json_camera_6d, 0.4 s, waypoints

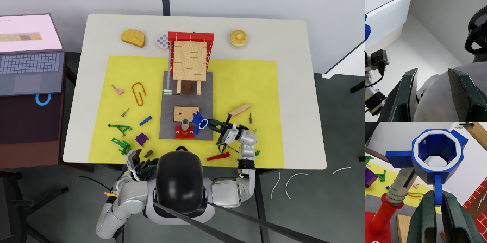R 91 2 905, -93 -36 -7, 37 -88 -30, 6. L -86 146 836, 68 -44 -58, -38 46 -80, 31. Camera 1024, 1 -30 -96
{"right": {"position": [0.091, 0.002, 0.905], "rotation": [-0.050, 0.307, -0.950, 0.366, -0.880, -0.303], "gripper": 0.006}, "left": {"position": [-0.086, 0.146, 0.836], "rotation": [-0.624, -0.767, -0.152, -0.377, 0.465, -0.801], "gripper": 0.031}}

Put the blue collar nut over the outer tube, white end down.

{"right": {"position": [0.059, 0.026, 0.871], "rotation": [0.142, 0.501, -0.854, 0.216, -0.857, -0.467], "gripper": 0.000}, "left": {"position": [-0.035, 0.087, 0.862], "rotation": [-0.629, -0.774, 0.075, -0.527, 0.354, -0.772], "gripper": 0.031}}
